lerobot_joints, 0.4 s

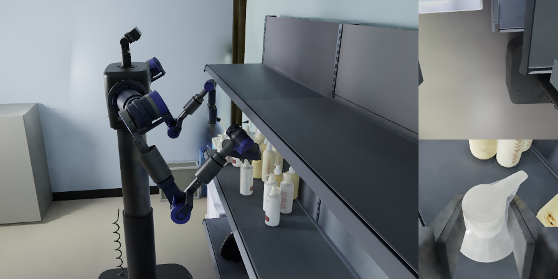R joints 116 -79 -71 -111 47 109 -37, 474 -220 185, 35 62 -70, 87 -50 0, 26. L joints 59 82 -92 -109 -13 139 -18, 408 470 97, -1 -1 -100, -3 -100 1, 90. Camera 85 -1766 870, 13 93 -34, 99 -14 0
{"right_j1.pos": 115.9, "right_j2.pos": -78.7, "right_j3.pos": -71.0, "right_j4.pos": -111.0, "right_j5.pos": 46.7, "right_j6.pos": 108.8, "right_j7.pos": -37.4, "right_grip.pos": 28, "left_j1.pos": 59.3, "left_j2.pos": 82.3, "left_j3.pos": -91.7, "left_j4.pos": -108.8, "left_j5.pos": -13.2, "left_j6.pos": 139.5, "left_j7.pos": -18.1, "left_grip.pos": 100}

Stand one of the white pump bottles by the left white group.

{"right_j1.pos": 119.5, "right_j2.pos": -87.8, "right_j3.pos": -85.1, "right_j4.pos": -110.2, "right_j5.pos": 35.3, "right_j6.pos": 103.3, "right_j7.pos": -29.6, "right_grip.pos": 0, "left_j1.pos": 59.3, "left_j2.pos": 82.3, "left_j3.pos": -91.7, "left_j4.pos": -108.8, "left_j5.pos": -13.2, "left_j6.pos": 139.5, "left_j7.pos": -18.1, "left_grip.pos": 100}
